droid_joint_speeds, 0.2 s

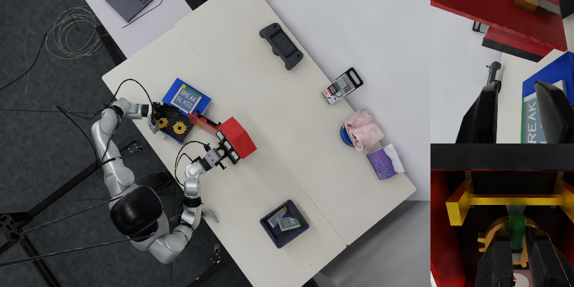R joints -45 5 32 -5 17 33 -53, 391 16 193, 100 -1 0, -1 -100 1, 10. L joints -53 88 -92 31 2 -60 43, 305 253 140, 79 -60 -14, -33 -21 -92, 27. Camera 229 -99 1504, 9 12 -99, 80 -60 0

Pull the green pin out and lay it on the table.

[-0.01, 0.00, -0.01, -0.01, 0.00, 0.01, 0.00, 1.00, 0.00, 0.00, 0.00, 0.00, 0.00, 0.00, 0.00, 0.66]
